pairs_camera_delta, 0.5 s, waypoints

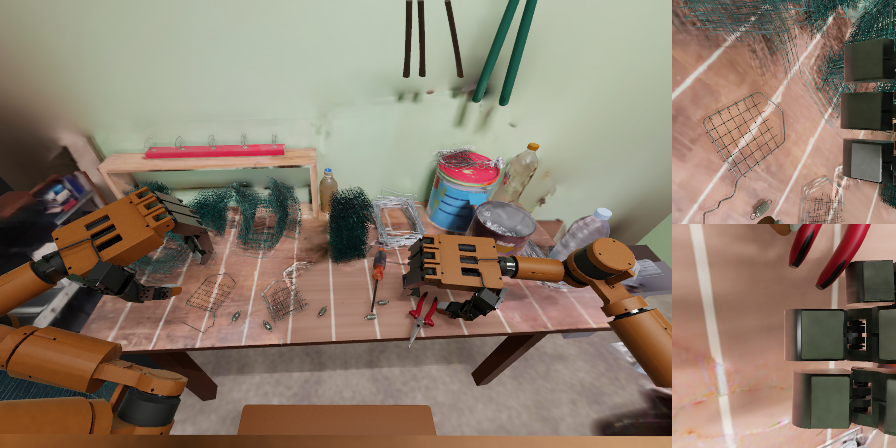R 242 190 675, 11 66 74, 52 60 -61, 16, tips -135 -53 130, -148 -103 118, -85 -97 113, -65 -123 101. L -326 104 559, 0 72 69, -1 -69 72, 61, tips -133 55 133, -154 125 130, -130 153 129, -103 176 117. Base. Head 0 43. Camera 627, 0 -73 -68

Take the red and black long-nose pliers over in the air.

R: position x=-50 y=-81 z=-59 rotation rx=+24.6 ry=-10.0 rz=-7.3 grip=-2 thumb thumb_x=+0 thumb_y=+0 thumb_z=+0 index index_x=+0 index_y=+0 index_z=+0 | L: position x=+0 y=+0 z=+0 rotation rx=+0.1 ry=+0.0 rz=+0.0 grip=-1 thumb thumb_x=+0 thumb_y=+0 thumb_z=+0 index index_x=+1 index_y=+0 index_z=+0 middle middle_x=-1 middle_y=+1 middle_z=+0 ring ring_x=+1 ring_y=-1 ring_z=+0 | base forward=+0 left=+0 turn_left=+0.0
